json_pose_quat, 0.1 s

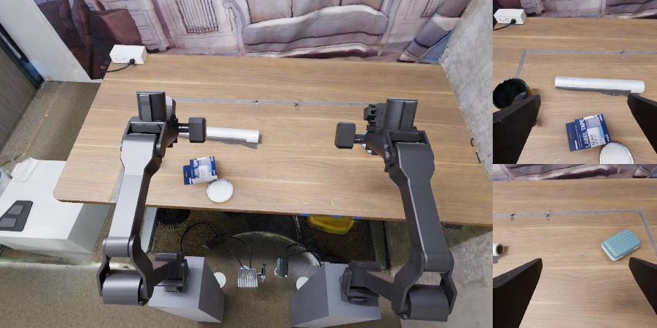R 355 -252 270, 76 -1 -65, -1 -100 0, 86. L 356 256 271, 76 1 -65, 2 -100 0, 86. Camera -134 34 903, 51 3 -86, 5 -100 -1
{"right": {"position": [0.355, -0.252, 0.270], "rotation": [0.000, 0.909, -0.006, 0.417], "gripper": 0.086}, "left": {"position": [0.356, 0.256, 0.271], "rotation": [0.001, -0.908, -0.009, -0.419], "gripper": 0.086}}

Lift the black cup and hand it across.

{"left": {"position": [0.358, 0.258, 0.270], "rotation": [0.003, -0.910, -0.011, -0.415]}}
